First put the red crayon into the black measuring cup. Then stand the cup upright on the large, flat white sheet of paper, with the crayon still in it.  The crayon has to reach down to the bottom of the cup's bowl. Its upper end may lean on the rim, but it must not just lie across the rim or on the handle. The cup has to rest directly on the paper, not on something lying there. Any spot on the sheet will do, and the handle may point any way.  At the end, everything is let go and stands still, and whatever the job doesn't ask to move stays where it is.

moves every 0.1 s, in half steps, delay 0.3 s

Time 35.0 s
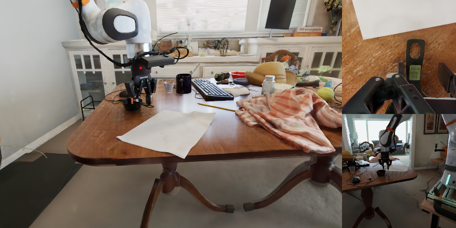C522 R469560423501600498437499422049e403419364

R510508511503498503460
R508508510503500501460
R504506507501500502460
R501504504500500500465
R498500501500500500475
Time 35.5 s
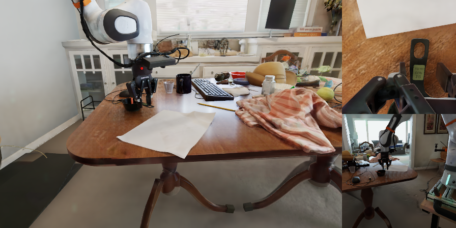C522 R470560424501600500438500422040e403419364

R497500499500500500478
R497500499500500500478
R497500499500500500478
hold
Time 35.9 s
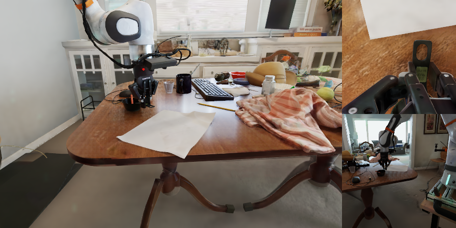C522 R471561425500600500438501422023e404419364

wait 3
R497482497
R497462497
R497436497
R497412497
R494420494
R493438492
R494462487
R493480486
R492488484
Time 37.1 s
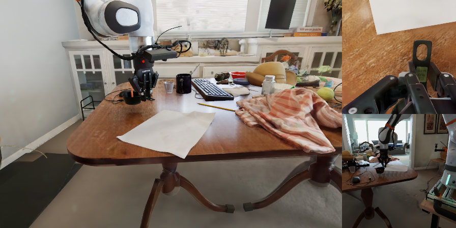C522 R472552427501600502438502422023e402417362

R492488484
R495488487
R496488489
R497490492
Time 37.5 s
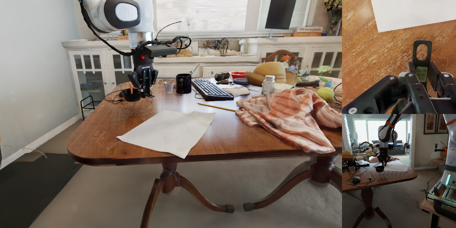C522 R471551426500600501438501422023e401416361

R498494494
hold
hold
hold
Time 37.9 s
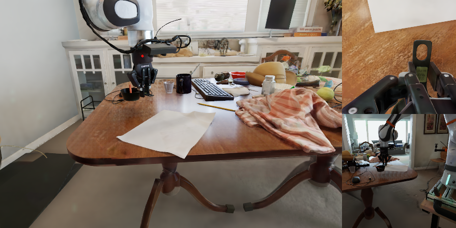C522 R471549425500600500438500421023e400415360

hold
R503502503
R503502503
R503502503
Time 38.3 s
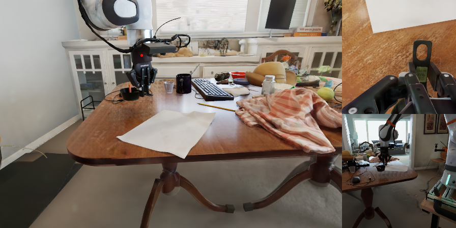C522 R470549425500600500438500422023e400414360

R503502503
R503502503
R503502503
R518502492
R535500479
R557500462
R575500449
R562500460
R566502458
R567506460
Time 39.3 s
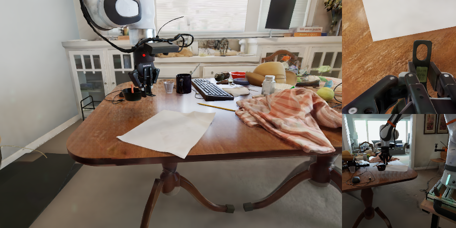C522 R475549420501600500437501423023e402414358

R567506460
R576506455
R581506451
R582506451
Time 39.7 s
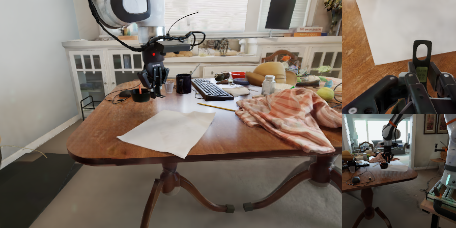C522 R485548413501600500436501423023e405415356

R584510450
R585514452
R575516460
R567534467
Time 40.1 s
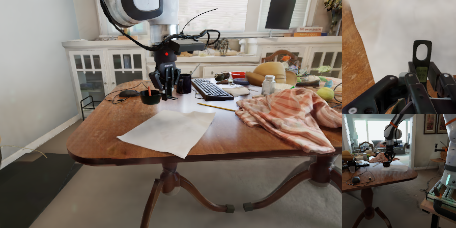C522 R495547404502600500436501423023e409417354

R560550473
R545564484
R532572495
R523564507
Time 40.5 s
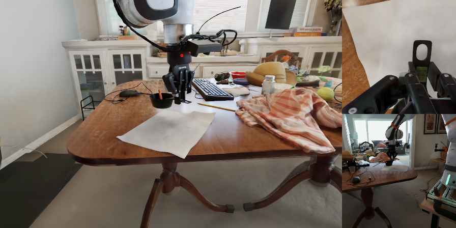C522 R505549396502600499437500423023e414420353

R518552515
R515534518504496501490
R512518517506496500490
R512510517506496500490
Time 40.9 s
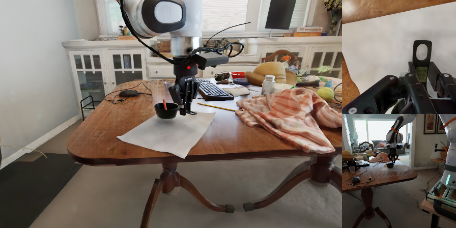C522 R508558393500600498437498423023e419425354

R510506516506496500490
R510508516506498500526
R507508514506498500526
R508510512504498501526
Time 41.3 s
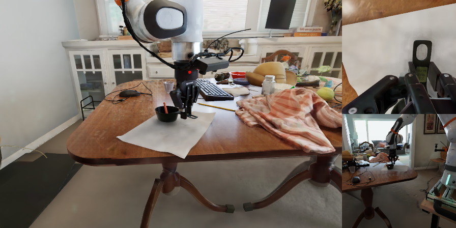C522 R508559394500600497437498422023e420426355

R507508508502498499517
R504506505502498499508
R503504501
hold
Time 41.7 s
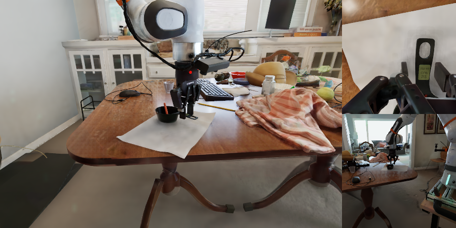C522 R509560395500600500438500422049e420427355

hold
hold
hold
hold
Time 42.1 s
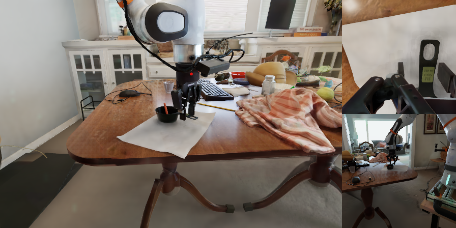C522 R510560396500600500438500421049e420427355

hold
R494474502
R491452505
R486416507
R479388507
R472374505
R467372503
R469408496494502502500
R471446489492504503500
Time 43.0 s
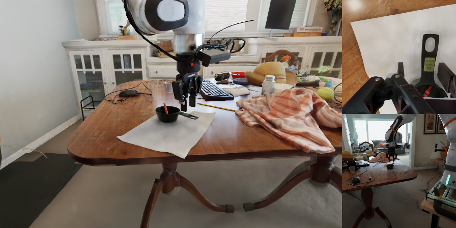C522 R510549398501600502439503421049e417423353

R475480483492504503500
R477500482492504503500
R478504484492504503500
R480500486492504501500
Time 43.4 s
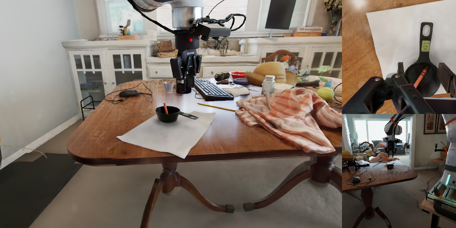C522 R509537400501600503439504421049e413418351

R483496489494502500500
R487492494
R492490494
R498492494
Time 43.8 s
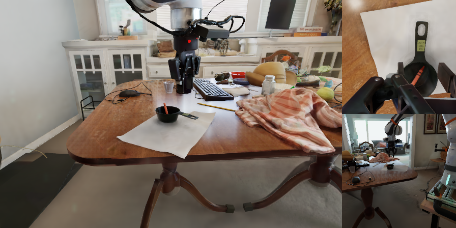C522 R507539399501600501438501421049e412418351

R500496494
R502500495
R502504499
R503504501
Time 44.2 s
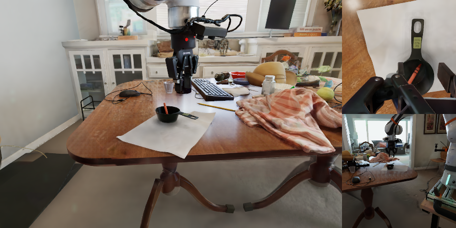C522 R506537398501600500438500421049e411417351

R503504503
R503502503
R504502501
R504502501
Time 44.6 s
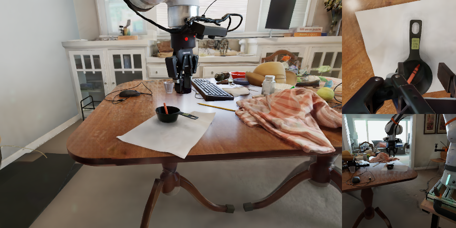C522 R506537398501600500438500422049e411416351

R504502501
R505502502
R503502503
R503502503
R503502503
R503502503
R503502503
R503502503
R505502502
R505502502
R505502502
R503502501
hold
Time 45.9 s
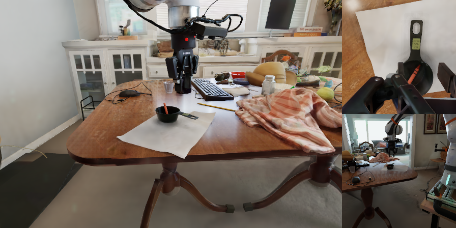C522 R506538398501600500438500422049e411417351

done
